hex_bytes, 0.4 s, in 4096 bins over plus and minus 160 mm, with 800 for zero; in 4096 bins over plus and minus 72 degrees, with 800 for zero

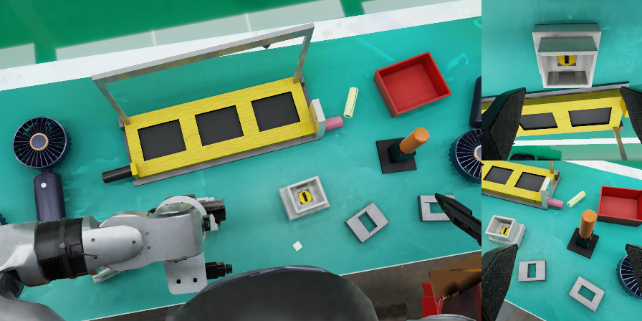R 275 539 112, -46 60 65, 84 6 54, 82. L -77 649 85, -3 97 25, -99 -1 -11, 75. Camera 731, 0 97 25, 100 0 0

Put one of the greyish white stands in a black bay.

80080080080080080000085A7D19DB7F98007F017C
